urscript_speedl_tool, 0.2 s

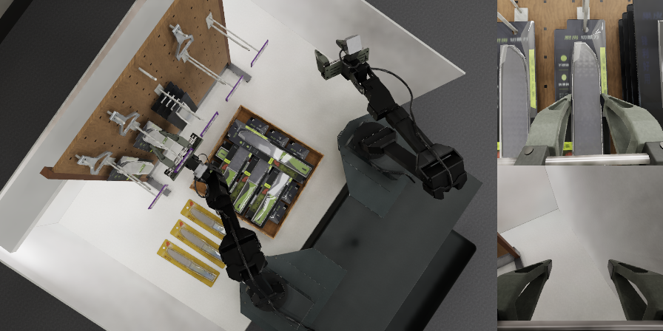R 249 1164 421, -41 56 72, 89 9 44, 69. L -252 1079 125, -72 -47 51, 58 0 81, 38. Camera 1436, 0 100 5, 100 0 0

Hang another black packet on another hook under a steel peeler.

speedl(in_tool([0.000, 0.000, 0.000, 0.00, 0.00, 0.00]), a=5) # right
rq_move(0) # right
speedl(in_tool([-0.007, -0.003, 0.015, 0.00, 0.00, 0.00]), a=5) # left
rq_move(255) # left
